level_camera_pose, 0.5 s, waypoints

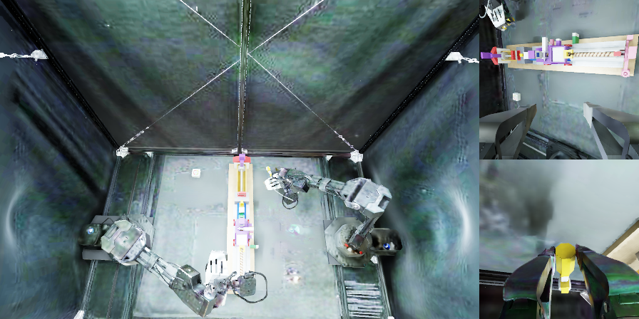R 188 1160 472, -15 95 26, -92 -3 -40, 19. L -40 917 88, 15 86 49, 0 50 -87, 56. Camera 1216, 2 89 45, 100 -2 0
R547790368485595526408497460019 L490729272515586549500550413056

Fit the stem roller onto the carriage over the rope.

R548766368457580542411454497000 L490729272515586549500550413057
